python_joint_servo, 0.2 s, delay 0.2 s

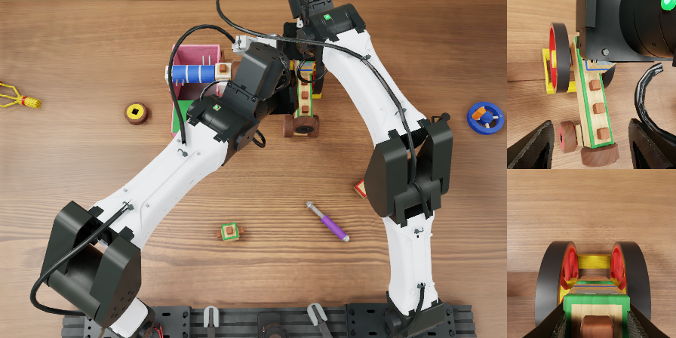R joints 21 131 123 -52 10 19, 540 -87 154, 51 -1 -86, -2 -100 0, 31. L joints -35 101 80 -19 -3 -32, 419 -30 210, 65 -39 -65, -17 -91 37, 50. Camera 20 23 905, 32 0 -95, -2 -100 -1
right.servo_j([0.364, 2.295, 2.139, -0.905, 0.180, 0.323])
right.gripper.move(0.031)
left.servo_j([-0.618, 1.768, 1.392, -0.338, -0.048, -0.558])
left.gripper.move(0.050)

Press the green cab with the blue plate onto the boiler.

right.servo_j([0.363, 2.298, 2.129, -0.898, 0.178, 0.321])
right.gripper.move(0.000)
